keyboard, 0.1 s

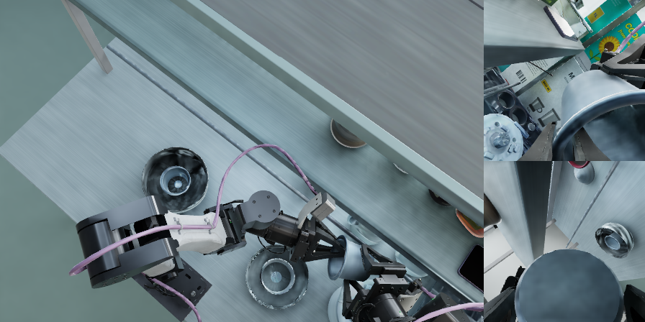R 212 848 72, -24 59 78, -27 73 -63, 73. L 185 872 105, 94 9 -33, -13 -79 -60, 11. Camera 1305, 0 95 31, 100 0 0

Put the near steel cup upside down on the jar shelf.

R> x21 L> x11
